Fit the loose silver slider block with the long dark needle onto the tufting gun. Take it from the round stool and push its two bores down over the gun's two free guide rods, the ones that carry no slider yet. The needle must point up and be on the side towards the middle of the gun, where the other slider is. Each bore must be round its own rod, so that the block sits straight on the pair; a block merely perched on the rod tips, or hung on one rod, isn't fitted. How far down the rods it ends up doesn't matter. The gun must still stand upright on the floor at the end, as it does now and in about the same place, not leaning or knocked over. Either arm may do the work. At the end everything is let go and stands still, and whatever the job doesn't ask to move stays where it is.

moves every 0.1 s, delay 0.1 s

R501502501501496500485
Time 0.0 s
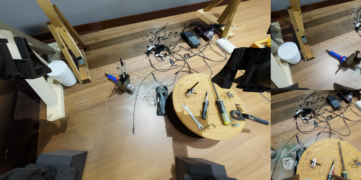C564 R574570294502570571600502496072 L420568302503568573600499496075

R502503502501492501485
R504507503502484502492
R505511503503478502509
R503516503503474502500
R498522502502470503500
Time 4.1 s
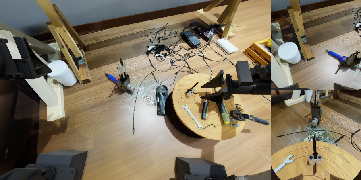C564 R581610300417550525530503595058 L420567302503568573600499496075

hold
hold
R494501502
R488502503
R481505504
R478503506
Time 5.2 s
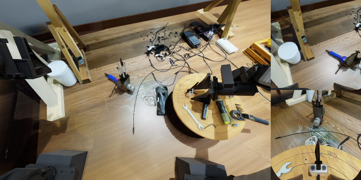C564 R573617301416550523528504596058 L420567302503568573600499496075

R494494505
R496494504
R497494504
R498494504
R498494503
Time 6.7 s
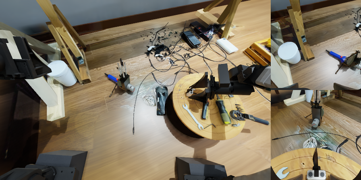C564 R571616303417550524529502596058 L420567302503568573600499496075

hold
R501502499
R501502499
R501502499
R501501500
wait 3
R501501500500500499460
R501501500500500499460
R501501500500500499460
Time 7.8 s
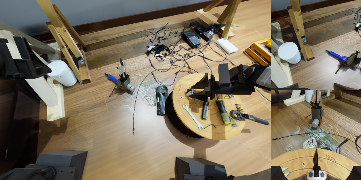C564 R571616303417550525529502596034 L420567302503568573600499496075

R501501500499500499467
R501501500499500499468
R501501500499500499468
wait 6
R501498500
R501494500
R501485500
R500477501
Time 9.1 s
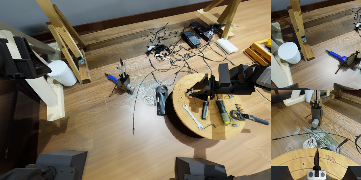C564 R571616303417551524530503595034 L420567302503568573600499496075

R494462504501501500490
R486449507503501501490
R470441512503503502490
R456439517503504503490
R451449518502505504490
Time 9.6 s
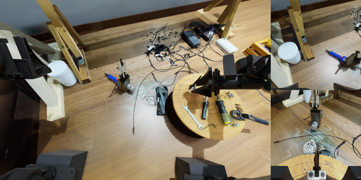C564 R566603304420554525532503595034 L420567302503568573600499496075

R454461522502506504490
R459471523502507504490
R474482517501506503490
R473484516502506503490
R469483516502505503490
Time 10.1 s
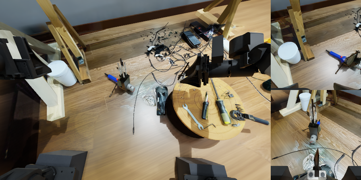C564 R551593310421554530537504593034 L420567302503568573600499496075

R461481518503505503490
R467484513504503503490
R466484514504503503490
R467483516504505503490
R461483518504505502490
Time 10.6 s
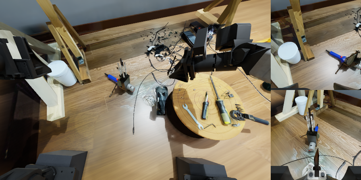C564 R539590315423554534543504590034 L420567302503568573600499496075

R468485514504503502490
R465484516504502503490
R466483521505504503490
R460482526506504503490
R468486523505503503490
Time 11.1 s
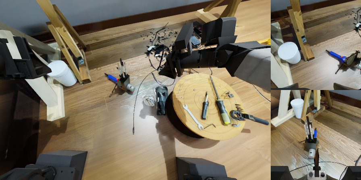C564 R526587318426555539548502588034 L420567302503568573600499496075

R464492522503502502490
R464499522501503502490
R462500523501503502490
R465500519
R469499516
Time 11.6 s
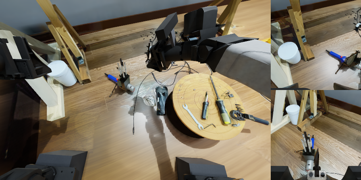C564 R512585323427554542551502586034 L420567302503568573600499496075

R475499516502501502490
R477499516502500502490
R478500514
R479501512502499502490
R483502510
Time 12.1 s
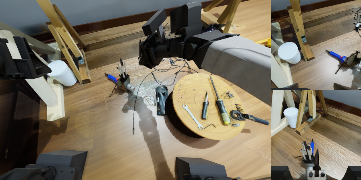C564 R506583327428554545554501584034 L420567302503568573600499496075

R484503509
R483502510502498502490
R482502510502497502490
R482502509502497502490
R484502508502497502490
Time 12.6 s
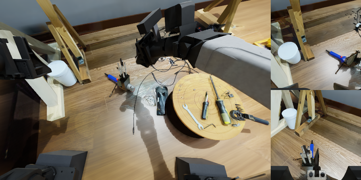C564 R503584328429554546555501584034 L420567302503568573600499496075

R487502507502497502490
R490502506502497502490
R490502506502496502490
R490502506502496502490
R490502506502496502490
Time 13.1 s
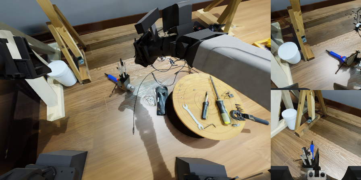C564 R502584328429554546555501583034 L420567302503568573600499496075

R491502504502496501490
R493501501501496501490
R494498499501497501490
R496496499501497501490
R497497499
